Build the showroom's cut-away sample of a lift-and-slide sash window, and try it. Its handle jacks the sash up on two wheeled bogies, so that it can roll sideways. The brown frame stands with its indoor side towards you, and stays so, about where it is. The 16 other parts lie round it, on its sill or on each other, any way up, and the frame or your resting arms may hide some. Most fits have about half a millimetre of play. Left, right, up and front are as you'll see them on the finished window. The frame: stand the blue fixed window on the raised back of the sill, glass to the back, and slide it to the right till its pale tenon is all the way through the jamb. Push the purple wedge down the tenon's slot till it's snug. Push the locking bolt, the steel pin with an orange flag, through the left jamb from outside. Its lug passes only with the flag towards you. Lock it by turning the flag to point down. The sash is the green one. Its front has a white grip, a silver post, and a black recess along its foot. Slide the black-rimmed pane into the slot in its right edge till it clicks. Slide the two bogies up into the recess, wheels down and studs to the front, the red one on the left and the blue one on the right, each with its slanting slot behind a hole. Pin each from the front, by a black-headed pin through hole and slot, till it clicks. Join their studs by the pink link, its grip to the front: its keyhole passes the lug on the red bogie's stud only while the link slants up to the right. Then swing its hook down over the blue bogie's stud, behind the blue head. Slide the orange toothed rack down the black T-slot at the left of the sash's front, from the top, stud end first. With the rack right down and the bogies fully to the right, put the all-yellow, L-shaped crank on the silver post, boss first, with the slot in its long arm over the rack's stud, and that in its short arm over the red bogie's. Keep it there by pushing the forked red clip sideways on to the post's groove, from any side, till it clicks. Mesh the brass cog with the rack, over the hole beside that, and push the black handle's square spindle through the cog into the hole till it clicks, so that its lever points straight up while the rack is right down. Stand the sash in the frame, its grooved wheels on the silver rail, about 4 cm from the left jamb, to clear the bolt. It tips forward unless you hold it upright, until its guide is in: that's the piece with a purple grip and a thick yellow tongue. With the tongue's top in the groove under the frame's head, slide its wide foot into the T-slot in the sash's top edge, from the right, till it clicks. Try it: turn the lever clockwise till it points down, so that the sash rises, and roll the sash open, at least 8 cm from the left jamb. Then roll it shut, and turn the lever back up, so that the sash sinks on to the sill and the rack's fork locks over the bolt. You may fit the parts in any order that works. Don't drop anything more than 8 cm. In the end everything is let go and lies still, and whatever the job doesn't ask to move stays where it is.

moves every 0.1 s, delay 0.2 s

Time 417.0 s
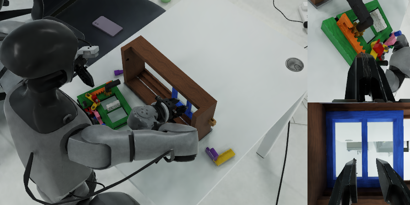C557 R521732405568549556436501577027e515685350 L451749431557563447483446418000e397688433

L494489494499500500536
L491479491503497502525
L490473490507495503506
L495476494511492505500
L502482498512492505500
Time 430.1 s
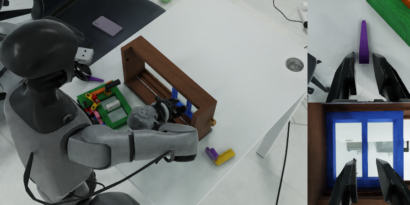C557 R521733405568549555436501577028e515685350 L445760449554583487477500403024e395688432

L489481502
L489477501
L493484500
L499493498
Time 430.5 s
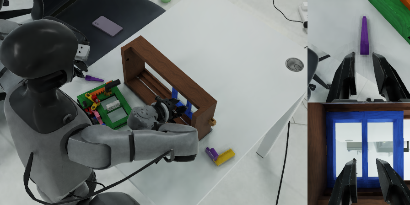C557 R521733405568549555436501577028e515685350 L442756451553584488477501403024e394685431

L501498498
hold
hold
hold
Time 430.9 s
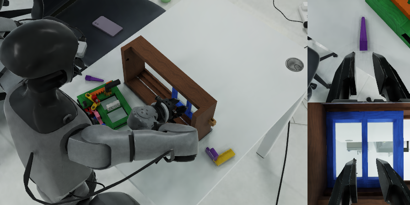C557 R521733405568549555436501577028e515685350 L441753451553584488476501403024e392682430

hold
hold
L505499499501500506509
L509497498502500511509
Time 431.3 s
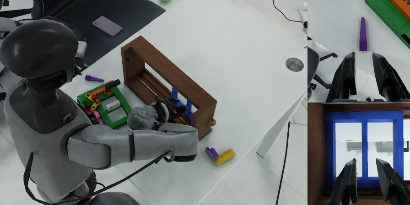C557 R521733405568549555436501577028e515685350 L441753450554584488477501403024e392682430

L507498498502500511505
L505501498502500513500
L505501499503500514500
L504500499503500511500
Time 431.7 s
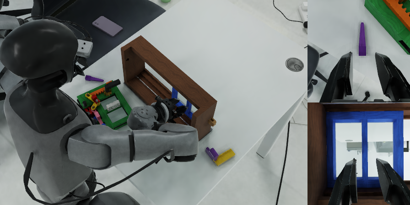C557 R521733405568549555436501577028e515685350 L443752449546588489477499403032e394681431

L501500500503500510500
L504498500502500509500
L507497500503501509500
L506498500503500509500
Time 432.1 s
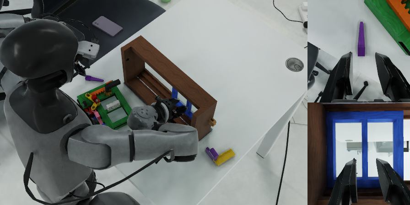C557 R521733405568549555436501577028e515685350 L445751449535593491477499403032e396682432

L503499501502500506500
L501499502502500503500
L500499503
L502498502
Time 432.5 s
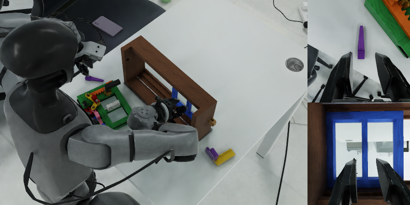C557 R521733405568549555436501577028e515685350 L447751448526596493478499403032e400683434

L502498502
L503498502
L502499502
L501499502
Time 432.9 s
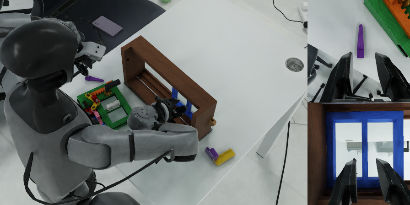C557 R521733405568549555436501577028e515685350 L446751448525596493477499403032e400683434

hold
hold
hold
L503508500
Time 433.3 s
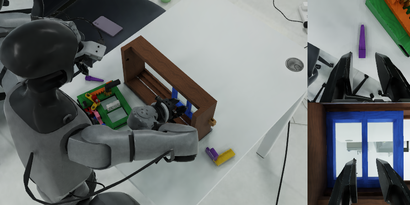C557 R521733405568549555436501577028e515685350 L447750449525597494477500403032e401684435

L505515499
L504518500
L500515501
L500513501
L500511500
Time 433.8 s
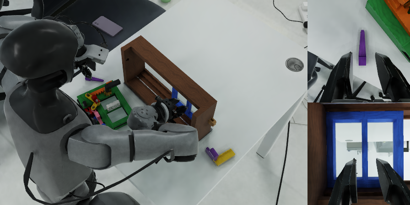C557 R521733405568549555436501577028e515685350 L449754448526596494476500403032e402686435

L499509499
L499509499
L499510499
L499508499
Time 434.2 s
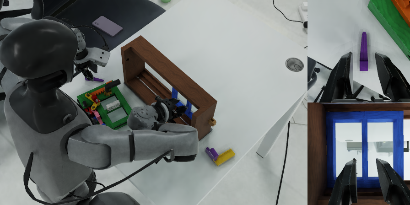C557 R521733405568549555436501577028e515685350 L450758448526596494477500403032e404688435

L499506500
L498505499
L498504499
L497503499
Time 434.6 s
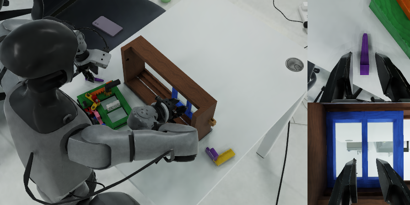C557 R521733405568549555436501577028e515685350 L450760448526596494477501403032e404689435

L498502499499500501468
L498502499499500501468
L498502499499500501482
L498502499500500501490
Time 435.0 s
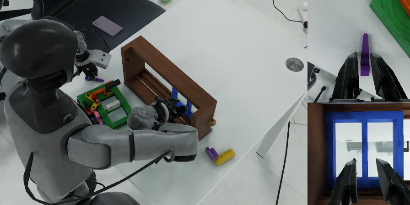C557 R521733405568549555436501577028e515685350 L450760448526596494477501403014e404690435

L498501499500500501490
L498501499500500501490
L498502498
L498501499
L498501499
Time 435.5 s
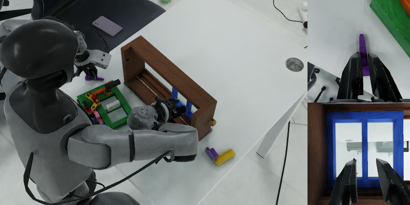C557 R521733405568549555436501577028e515685350 L450760448526596494477501403011e404689435

L499501499
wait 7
R491489491499498503500 L499490499
R481477482498496506500 L499479499
R472474480495491511500 L496469501501505498490
R467480482493487515500 L494466504504509495490
R468490483491485517500 L495471501507516494490
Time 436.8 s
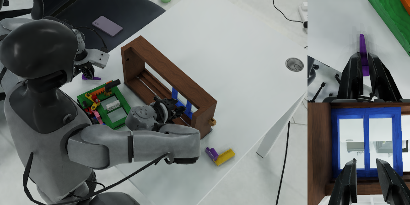C557 R519727401565551556435499576028e516681346 L447757448523597494477500403011e403687435

R467496483491485518500 L502476497509521493490
R469499485491485518500 L507481493509523493490
R470501486490485518500 L507483493509523493490
R471503487490485518500 L508485491509523494490
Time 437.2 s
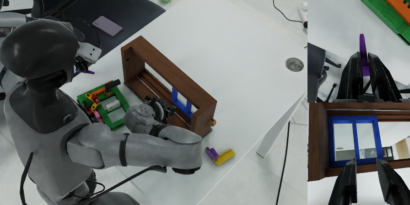C557 R510721396545565561425491565028e514669335 L444749448526597496462507408011e397681433

R472504488490485519500 L508486491510524494490
R474505489491486519500 L509487489510524494490
R477506490491486518500 L508488489510523494490
R478506491491486518500 L510488488510523494490
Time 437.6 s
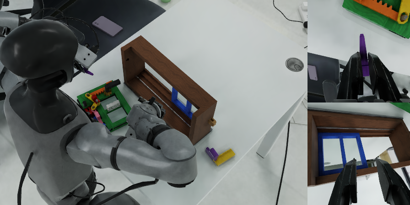C557 R501720393520576561417479552028e510663327 L444745445530595498440517422011e393677430

R480505493491487517500 L510489488509523494490
R482506494492487517500 L511490487509524494490
R484506495492487517500e506505510 L510491487509523494490
R486508497492488517500e507507515 L510491486510523495490
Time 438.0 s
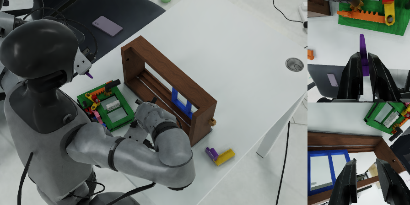C557 R494721391493583555415466541028e509661326 L446742441535594499423528443011e391675428

R486507500493488517500 L510491486510523495490
R490508505494487517500 L511492485510523495490
R493513504493488517500 L510493485509523495490
R502522510494490514500 L510493485509523495490
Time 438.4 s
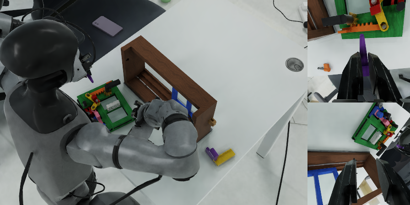C557 R488725390467583545418451530028e512663332 L449740436539592500413537468011e390674427

R510529515495493511500 L510493485509522495490
R511522513497496507500 L507495489506516496490
R510510507 L508495489506516497490
R505501502 L509495487507518496490
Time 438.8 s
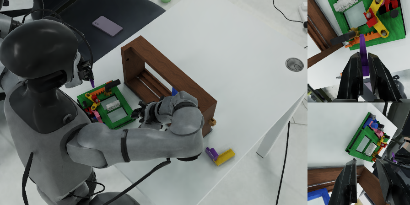C557 R487733393448578533424439523028e515668343 L452739432544590498410543494011e390674427

L511495484509522496490
L512494483509523495490
L512495482509523495490
L512495483509523495490
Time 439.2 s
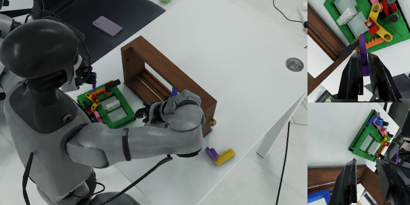C557 R489734394447578533424439523028e515670346 L454738427546589496413546516011e391674428

L512496483510523495490
L512496483510523495490
L512497483510523496490
L512497483509523496490
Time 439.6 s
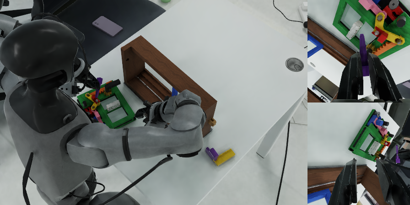C557 R489734394447578533424439523028e515670346 L458737422549587493423548542011e393676430

L511498483509523496490
L511499483510523496490e509516507
L512500483510522496490e511519507
L513499485510522496490
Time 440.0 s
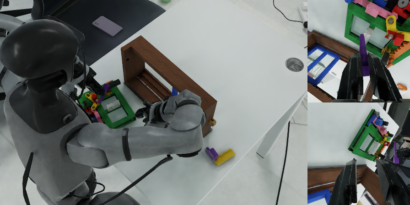C557 R489734394447578533425438523028e515670346 L462737415551585488440546565011e396680432

L514498488511522495490
L512501487511522496490
L511503487510520497490
L510505487510519498490
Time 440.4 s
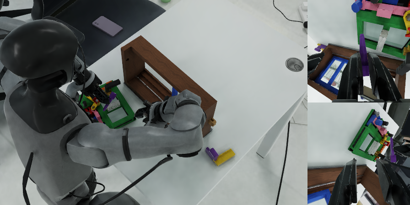C557 R489734394446578533425438523028e515670346 L467737409552583482462541583011e401687435

L511506487509519498490
L511506488509519498490
L512508488509519498490
L512509488509518497490
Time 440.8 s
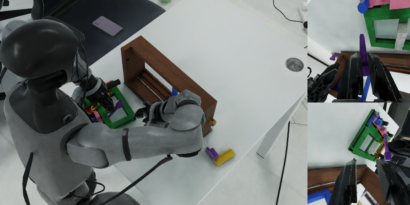C557 R489734394446578533425438523028e515670346 L472739403552583478484534593011e409691436

L508506492506512498490
L507506496505508499490
L508506496503505500490
L509506495503505499490
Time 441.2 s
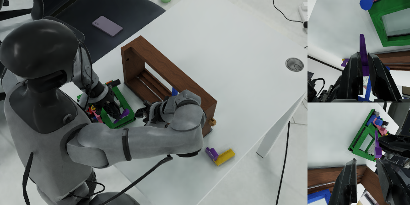C557 R489734394446578533425438523028e515670346 L476742398550583476502527596011e416695437

L507505498503504499490
L506503499503503499490
L505502498502503500490
L504501498501503499490
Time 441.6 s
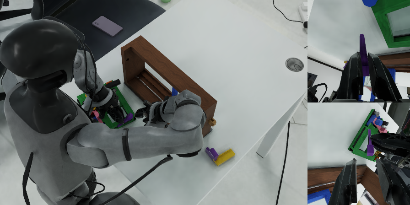C557 R489734394446578533425438523028e515670346 L478744397550583476506525597011e420697436

L504502499502503499490
L504501498501503499490
L504501497
L503500498
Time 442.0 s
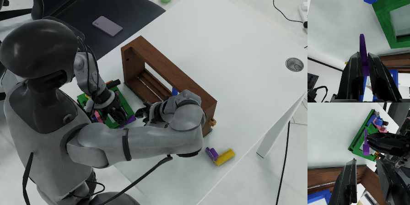C557 R489734394446578533425438523028e515670346 L480746396550583475508524597011e422698436

L502499499
L501498500
L500497500
L500497499
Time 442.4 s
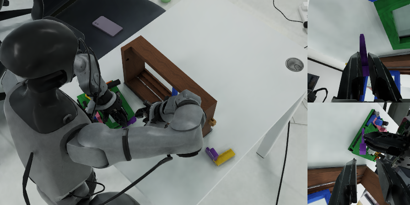C557 R489734394446578533425438523028e515670346 L480747395549583475508524597011e423699435

L500497499
L501497499
L501498500
hold
hold
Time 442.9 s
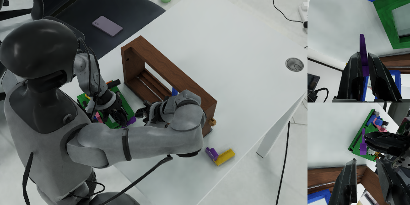C557 R489734394446578533425438523028e515670346 L480746395549583475509523597011e423699435

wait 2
R496506503500501501500
R492512504499501502500
R492513506499501503500
R495511506
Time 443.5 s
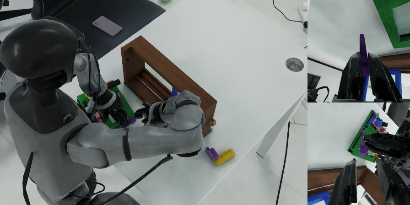C557 R488736394445577532426437524028e515671347 L480746395549583475510523597011e423699435

R496508505
R496506504
R497505504
R498503502
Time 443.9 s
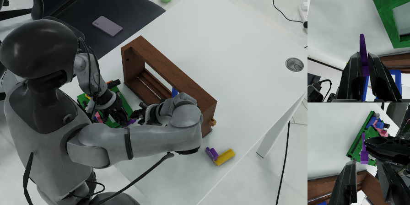C557 R485740396444576532427436524028e516674349 L480746395549583475510523597011e423699435

R499503502
R499504502
R497505502
R498503502
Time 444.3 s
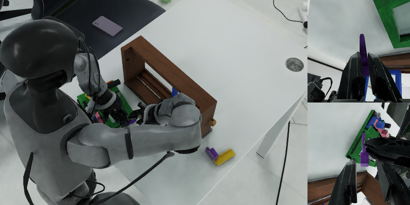C557 R484741397444576532427436524028e515675350 L480746395549583475510523597011e423699435

R499502502
R499502502
R499502501
hold
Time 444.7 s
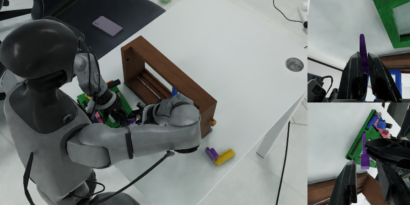C557 R483742397444576532427436524028e515676351 L480746395549583475510523597011e423699435

R501500500501501499472
R500500500500501499472
R501500500500500499486
R500500500500500500489
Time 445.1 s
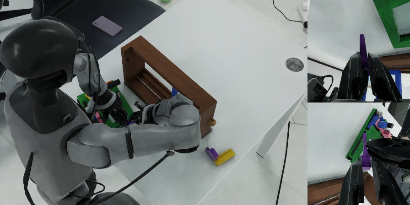C557 R483742398444576533427436525013e515676351 L480746395549583475510523597011e423699435

R500500500500500500489
R500500500500500500489
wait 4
L500499500501500500514
L500499500501500500509
L497493500500500500506
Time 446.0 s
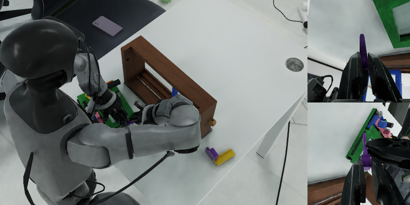C557 R483742398445576533427436525011e515676351 L480746395549583475510523597012e423698435

L492488501
L488481503
L485477504
L489484500
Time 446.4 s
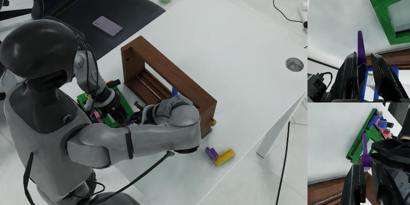C557 R483742398445576533427436525011e515676351 L479743397550583477509522597020e421697436

L494493498
L498500497
L498501499
hold
